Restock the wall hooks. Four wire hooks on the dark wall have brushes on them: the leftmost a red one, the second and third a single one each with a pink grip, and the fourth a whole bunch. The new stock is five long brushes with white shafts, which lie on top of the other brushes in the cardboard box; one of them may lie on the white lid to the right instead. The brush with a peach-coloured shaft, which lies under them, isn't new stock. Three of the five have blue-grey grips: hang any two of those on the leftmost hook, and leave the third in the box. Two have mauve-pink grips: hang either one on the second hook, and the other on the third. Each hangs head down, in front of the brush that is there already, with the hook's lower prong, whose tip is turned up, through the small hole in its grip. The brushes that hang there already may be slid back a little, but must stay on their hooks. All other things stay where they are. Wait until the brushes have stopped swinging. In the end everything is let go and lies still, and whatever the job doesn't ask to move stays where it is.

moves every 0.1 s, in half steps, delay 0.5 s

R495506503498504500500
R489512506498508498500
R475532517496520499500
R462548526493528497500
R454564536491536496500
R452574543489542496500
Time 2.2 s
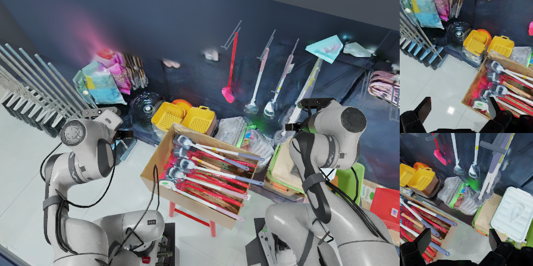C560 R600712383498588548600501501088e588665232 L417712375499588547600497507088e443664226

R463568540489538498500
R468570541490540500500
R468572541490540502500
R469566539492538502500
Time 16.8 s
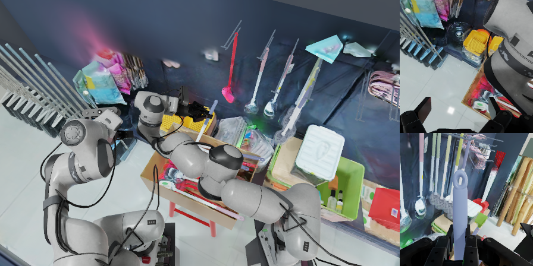C560 R514741421594534497506475403020e518702332 L417712375499588547600497507088e443664226

R545356458489488486490
R542374465491480477490e488426382
R538390476494472473490e488436370
R534416489497466468490
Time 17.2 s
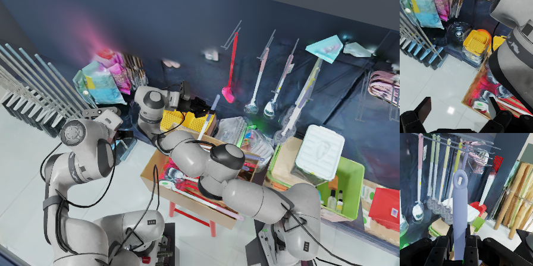C560 R518727421595532496506472404020e518697329 L417712375499588547600497507088e443664226

R532434497499462464490
R532456508501460465490
R532470516501458467490
R532486526502456471490
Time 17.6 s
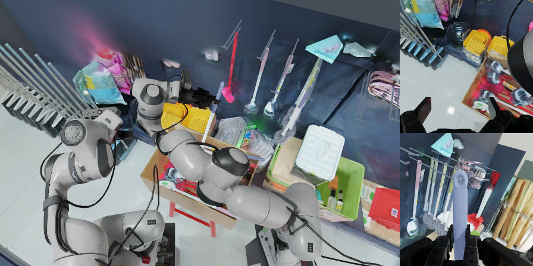C560 R521706417597525501509468406020e518687320 L417712375499588547600497507088e443664226

R529496533505454474490
R528510539508452480490
R526520546507452482490e520474416
R523532554507450486490e516482429
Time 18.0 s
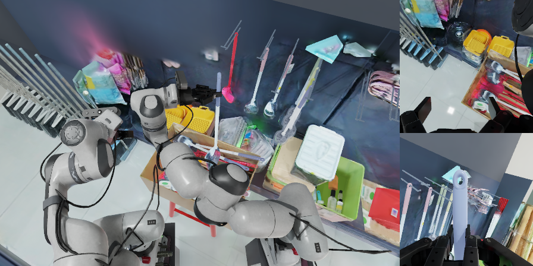C560 R522694419598503522521467408020e516682303 L417712375499588547600497507088e443664226

R521538561508448488490
R518544568509450494490
R518548570508452498490
R518538556506462501490
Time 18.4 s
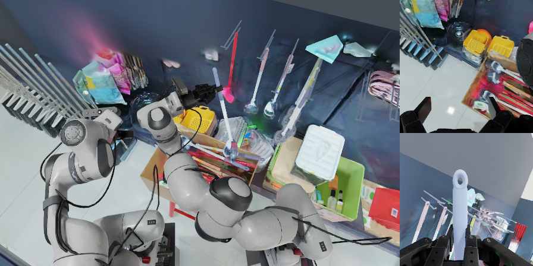C560 R522693426589487543537464414020e517679292 L417712375499588547600497507088e443664226

R516536558507466505490e490520490
R511536563508468509490e484530499
R508536570508468509490
R512536579509470513490
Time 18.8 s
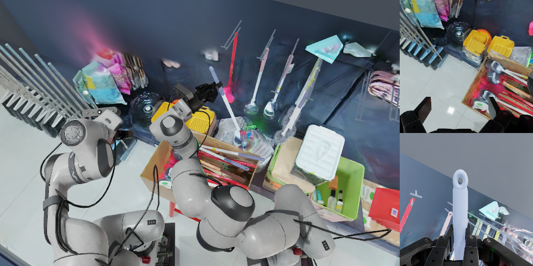C560 R522698435576480562553463423019e518678287 L417712375499588547600497507088e443664226

R515538585507472515490
R516536589506474517490
R514522567505480515490
R510516569504482520490
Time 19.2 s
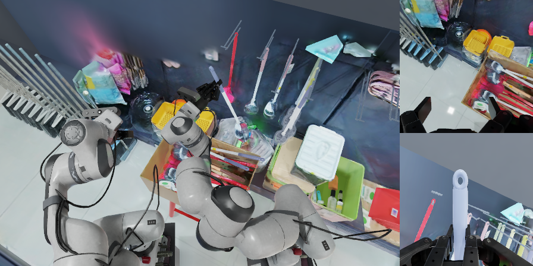C560 R522706445564481575566464434019e517679288 L417712375499588547600497507088e443664226

R505516575503482524490
R503518585501482526490e489534557
R506510568502486522490e489532547
R511510575501490524490
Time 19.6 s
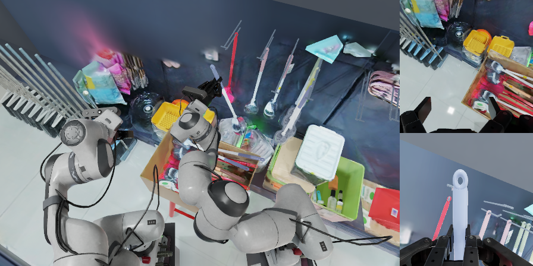C560 R523714457555485582576469444019e515683294 L417712375499588547600497507088e443664226

R511508575500490529490
R509510576498492531490
R509508564500494529490
R507510556498496529490
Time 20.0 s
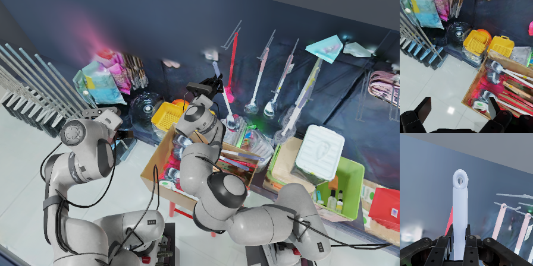C560 R524719468549492587584476451019e515685302 L417712375499588547600497507088e443664226

R505510546497498527490
R502508540497498527490
R503506534497498525490
R504504528497498523490
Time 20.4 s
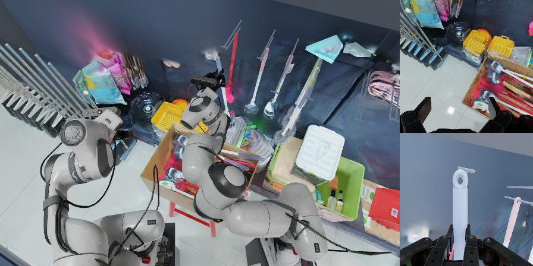C560 R526721477546497589587482454019e515686309 L417712375499588547600497507088e443664226

R505504524497500523490
R504504522495500524490
R504504522495500524490
R504502522495500524490e517484521
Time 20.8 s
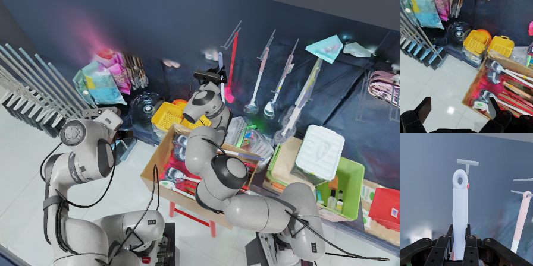C560 R528722483545502589588488455019e517686316 L417712375499588547600497507088e443664226

R503500516494498520490e513486516
R500500510495498515490
R499498504497498513490
R498498500496500511490
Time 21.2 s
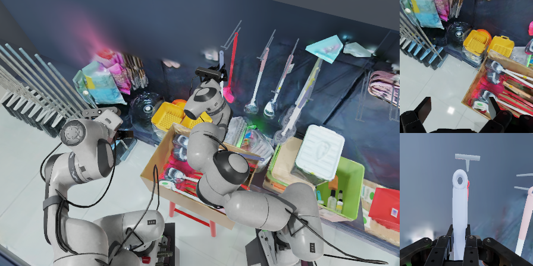C560 R529723487545504589589492455019e518686320 L417712375499588547600497507088e443664226

R498496500496500511490
R500496500496500511490
R500496500498500509490
R502498502497500507490
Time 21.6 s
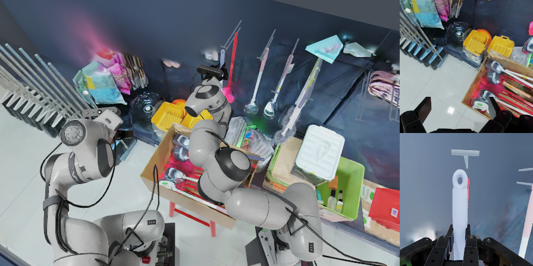C560 R529723489545507589589495455019e519686322 L417712375499588547600497507088e443664226

hold
hold
R502504498
R500504498
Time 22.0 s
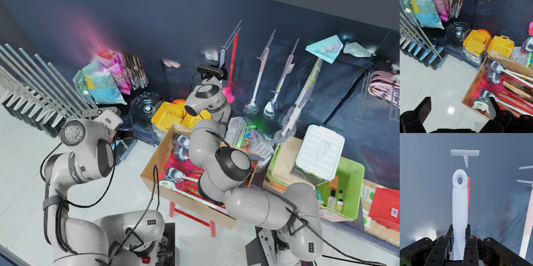C560 R529723489545510589589498455020e519685322 L417712375499588547600497507088e443664226

R499506496
R500504498
hold
hold
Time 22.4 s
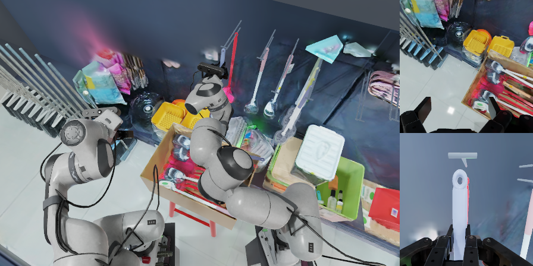C560 R529722490544511589590499455020e520684322 L417712375499588547600497507088e443664226

hold
hold
R506498501
R509496504
